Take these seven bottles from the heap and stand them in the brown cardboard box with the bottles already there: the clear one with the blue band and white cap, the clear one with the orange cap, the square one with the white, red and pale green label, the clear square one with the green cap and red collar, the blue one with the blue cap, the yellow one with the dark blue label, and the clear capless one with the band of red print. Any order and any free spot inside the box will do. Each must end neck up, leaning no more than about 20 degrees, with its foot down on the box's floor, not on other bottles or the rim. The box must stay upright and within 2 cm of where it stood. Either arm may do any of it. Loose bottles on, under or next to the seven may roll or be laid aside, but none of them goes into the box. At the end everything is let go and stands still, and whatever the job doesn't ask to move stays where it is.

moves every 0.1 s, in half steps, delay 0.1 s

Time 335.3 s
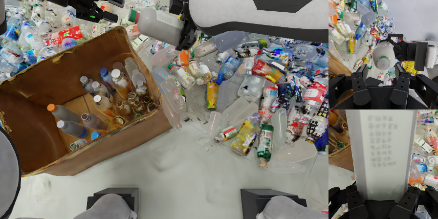C573 R511625345469595502506500600057e594532249 L470597347587550497549413498052e447526241

hold
hold
hold
hold
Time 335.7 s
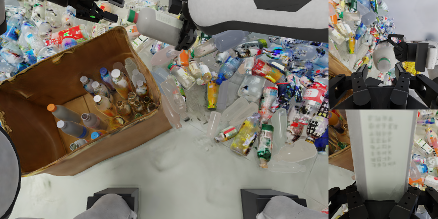C573 R511625344469595502505500600057e594532248 L470597347587550497549413498052e447526241

L511502496498504503500
L526504492495508506500
L546512492494510508500
L563520492493512510500
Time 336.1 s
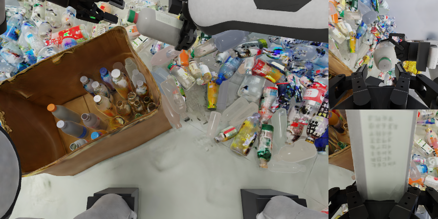C573 R511625344469595502505500600057e594532248 L471598346586551495551414498052e448526241

L562524496496508509500
L552526501498504506500
L533518502
L517512500
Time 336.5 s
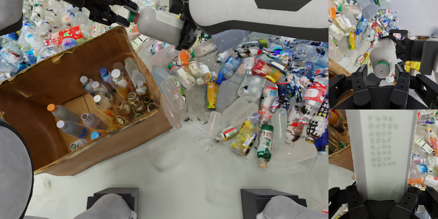C573 R511625345469595502505500600057e594532248 L479601346584554490554416497052e450527242

L508506499499500502460
L506502499500498500460
L506502499500498500460
L506500499500498500461
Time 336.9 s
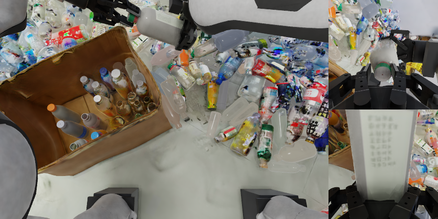C573 R511625344469595501505500600057e594532248 L480602346584554489554416497034e450527243

L506502499500500500471
L504502498500498500473
L504502498500498500474
L504502498500498500474
R499496502
